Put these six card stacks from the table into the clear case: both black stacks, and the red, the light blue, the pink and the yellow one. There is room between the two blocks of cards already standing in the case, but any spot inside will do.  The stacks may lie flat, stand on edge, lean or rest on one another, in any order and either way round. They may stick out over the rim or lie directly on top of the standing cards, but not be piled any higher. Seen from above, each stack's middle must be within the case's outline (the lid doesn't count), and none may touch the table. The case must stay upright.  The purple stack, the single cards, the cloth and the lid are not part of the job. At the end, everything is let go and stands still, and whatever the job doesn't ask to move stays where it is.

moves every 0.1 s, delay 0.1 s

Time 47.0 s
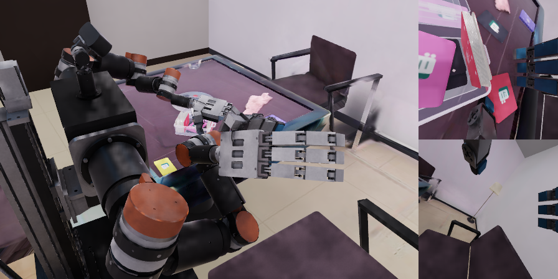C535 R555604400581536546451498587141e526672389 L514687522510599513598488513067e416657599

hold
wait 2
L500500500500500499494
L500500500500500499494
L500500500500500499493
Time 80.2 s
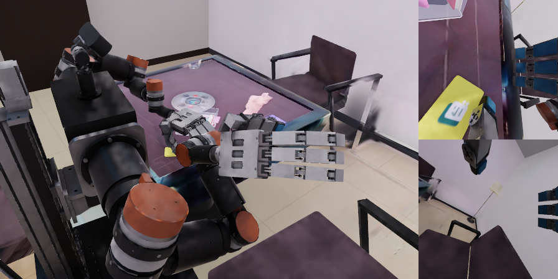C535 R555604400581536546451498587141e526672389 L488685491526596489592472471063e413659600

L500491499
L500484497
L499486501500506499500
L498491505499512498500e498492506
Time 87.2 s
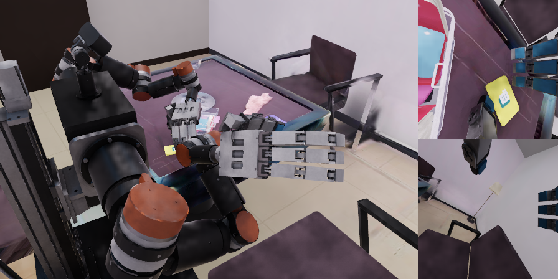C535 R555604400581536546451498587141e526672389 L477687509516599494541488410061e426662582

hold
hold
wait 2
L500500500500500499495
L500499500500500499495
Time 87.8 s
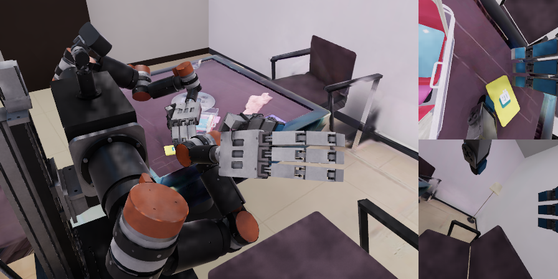C535 R555604400581536546451498587141e526672389 L477687509516599494541488410060e426663582

L500500500500500500493
L500501500500500500495
L500501500500500500495
L500501500500500500494
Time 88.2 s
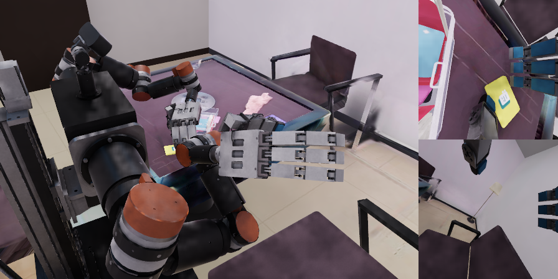C535 R555604400581536546451498587141e526672389 L477688509516598494541488410046e426663582

L500501500501500500494
L500501500501500500493
L500501500501500500493
L500500499502500501493
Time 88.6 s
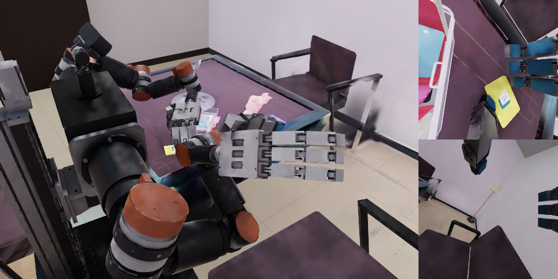C535 R555604400581536546451498587141e526672389 L477688509516599495541489410030e426662582

L500496500
L500492500
L500487500e501500498
L500484500e502499498
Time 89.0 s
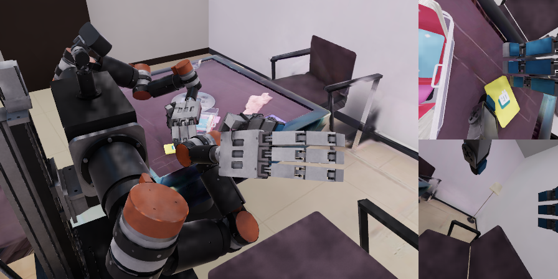C535 R555604400581536546451498587141e526672389 L477684509515599497541491409031e426661582

L501491499
hold
hold
hold
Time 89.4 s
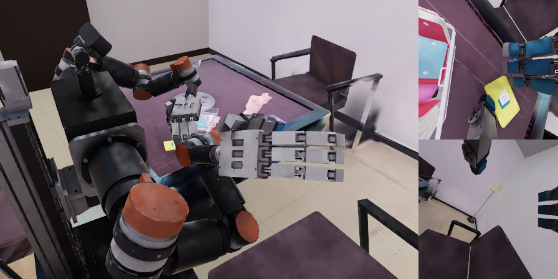C535 R555604400581536546451498587141e526672389 L477682509515599496541490410031e427660582

L500492501500499500495
L501485502500499500495
L504478507499495499500
L505472511499490498500
L507477517499486497500
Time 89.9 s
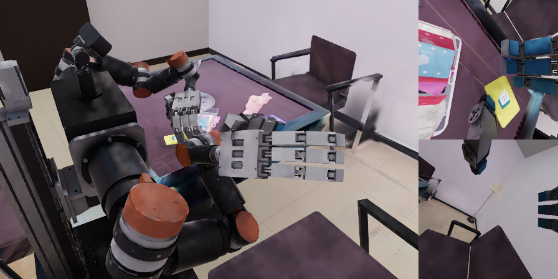C535 R555604400581536546451498587141e526672389 L478672511516599497549489414023e424660587

L509482521498483497500
L510488523497483498500
L510491523498484498500
L509494522498484498500
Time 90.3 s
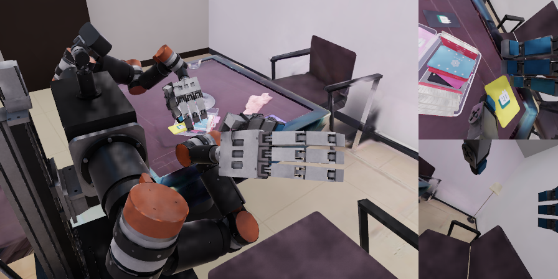C535 R555604400581536546451498587141e526672389 L482666519520598497567484428023e416662597

L509497522498484498500
L508499521499486498500
L509499521499487498500
L509501521498486498500e477494519
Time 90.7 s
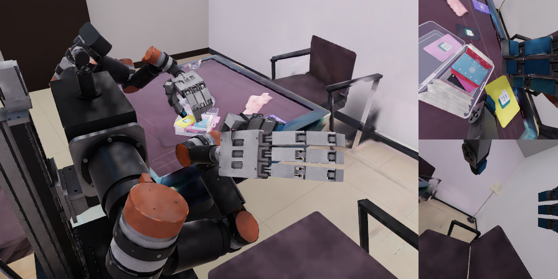C535 R555604400581536546451498587141e526672389 L487664529524597500582480446023e406664605

L509502521498487498500e476491520
L509504524499488499500
L510504524499487499500
L511506525499489499500e481480517
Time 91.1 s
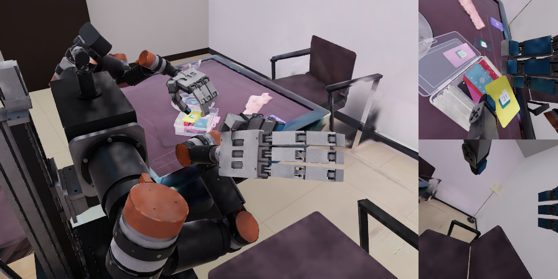C535 R555604400581536546451498587141e526672389 L491664539526596501590476465023e397661612

L511508528499490499500
L508506520499494500500
L504505511
L503502505
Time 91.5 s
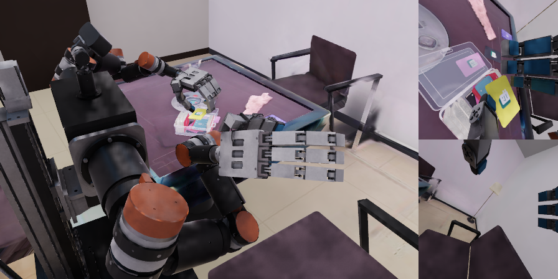C535 R555604400581536546451498587141e526672389 L496667549527596504594474475023e391656617

Le499494503
Le498493503
hold
hold
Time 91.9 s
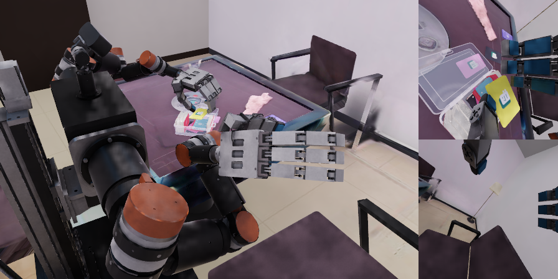C535 R555604400581536546451498587141e526672389 L496667549527596503594474476023e391656617

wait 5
L499503500
L499507500500499500500
L500509500
L499511500
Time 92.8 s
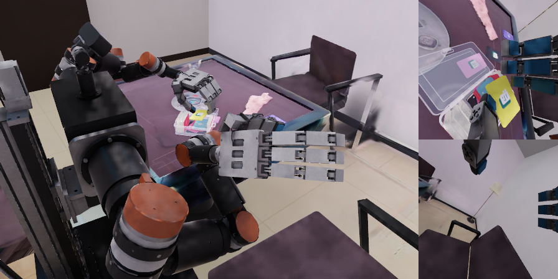C535 R555604400581536546451498587141e526672389 L496670549527596504594474476023e391656617

L499510500e497497502
L500508500e497494503
L500504501
L500503500
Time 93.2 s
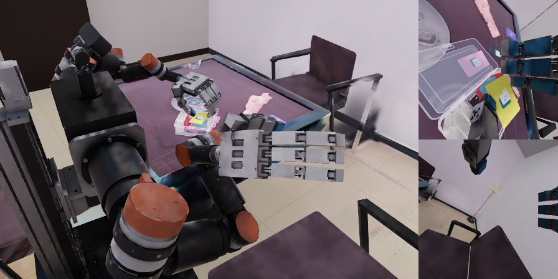C535 R555604400581536546451498587141e526672389 L496673549527596504594474476023e390656617

L500502500500499500540
L500500500500499500540
L500500500500500500515
hold
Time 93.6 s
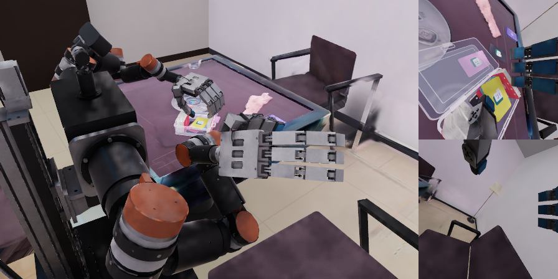C535 R555604400581536546451498587141e526672389 L496673549527596504594474477057e390656617

Le500495502
Le500494502
hold
hold
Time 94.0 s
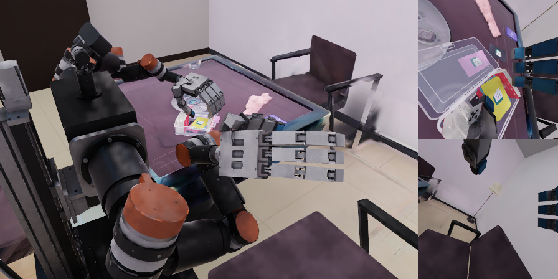C535 R555604400581536546451498587141e526672389 L496674549527596504594474477059e390655617

hold
hold
hold
hold
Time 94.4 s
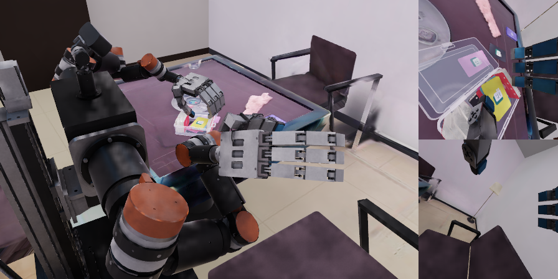C535 R555604400581536546451498587141e526672389 L496674549527596504594474477059e390655618

hold
L500499500
L500497500
L500494500
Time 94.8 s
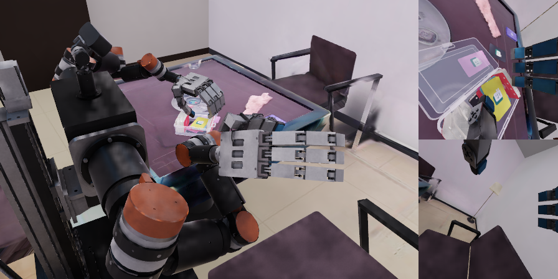C535 R555604400581536546451498587141e526672389 L496673549527596504594475477059e390654618

L500492500
L500488500
L500484500
L500478500
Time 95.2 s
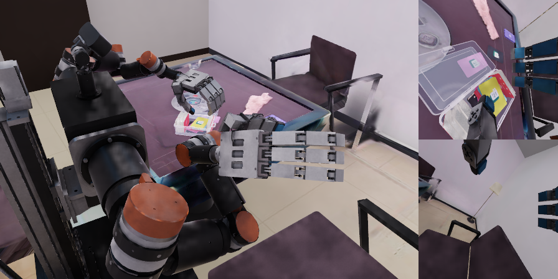C535 R555604400581536546451498587141e526672389 L496668549527596503594475477059e390650619

L500474500
L500475500
L500476500
L500483500
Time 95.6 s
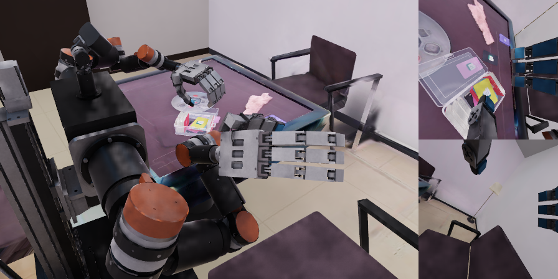C535 R555604400581536546451498587141e526672389 L495657549527596503594475477059e391643620

L501489500
L501495501
L500499500
hold
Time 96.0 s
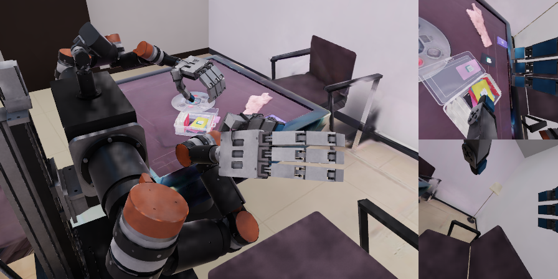C535 R555604400581536546451498587141e526672389 L496654549527596504594474477059e391640621

hold
hold
hold
hold
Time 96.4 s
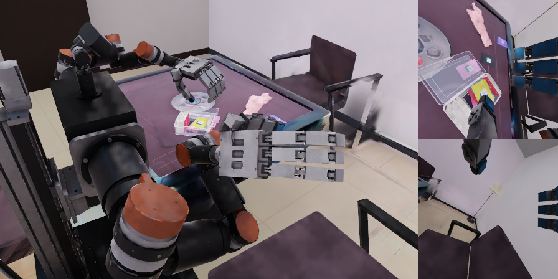C535 R555604400581536546451498587141e526672389 L496654549527596504594474477059e391640621

hold
hold
hold
hold
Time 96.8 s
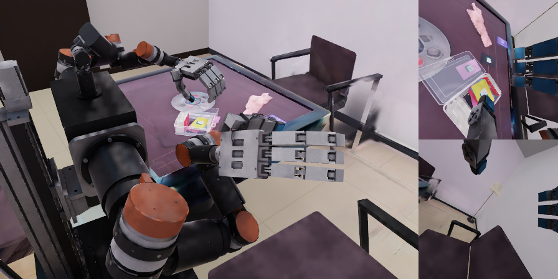C535 R555604400581536546451498587141e526672389 L496654549527596504594474477059e391640621

hold
hold
hold
hold
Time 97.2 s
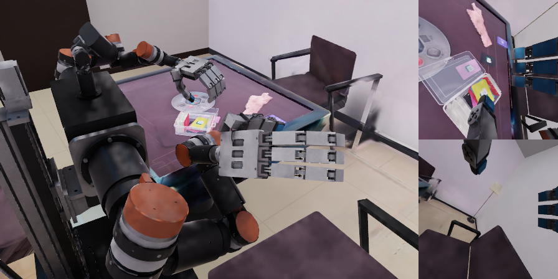C535 R555604400581536546451498587141e526672389 L496654549527596504594474477059e391640621

done
